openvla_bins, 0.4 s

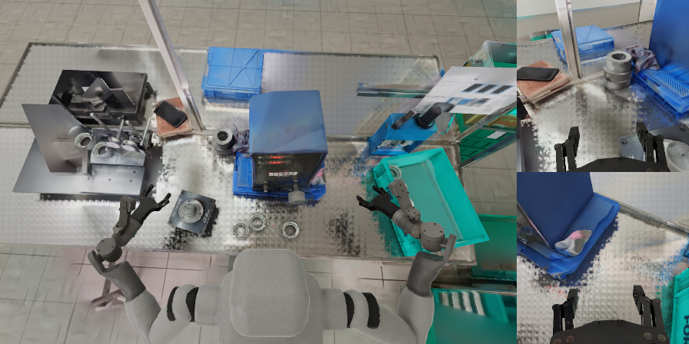R 406 80 975, -41 -45 80, 86 -47 18, 69. L -375 74 996, 43 -72 54, 90 40 -19, 72. Camera 1145, -1 -37 -93

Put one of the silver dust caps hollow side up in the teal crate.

41 126 125 126 97 79 218 128 128 128 128 128 128 255
